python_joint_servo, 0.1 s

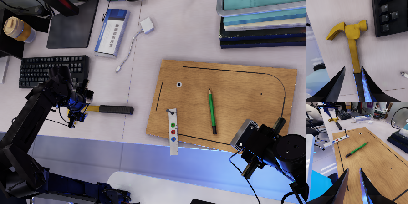R joints 31 77 17 30 -27 -15, 239 -66 71, 42 78 -47, 88 -47 1, 27. L joints 24 99 65 -48 -14 -56, 287 470 51, 0 26 -96, 99 -16 -4, 40. Camera 156 -177 830, 18 44 -88, 14 -90 -42
right.servo_j([0.537, 1.339, 0.297, 0.522, -0.468, -0.265])
right.gripper.move(0.027)
left.servo_j([0.414, 1.721, 1.143, -0.833, -0.248, -0.978])
left.gripper.move(0.040)

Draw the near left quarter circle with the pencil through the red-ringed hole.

right.gripper.move(0.028)
left.servo_j([0.338, 1.653, 1.126, -0.857, -0.249, -0.669])
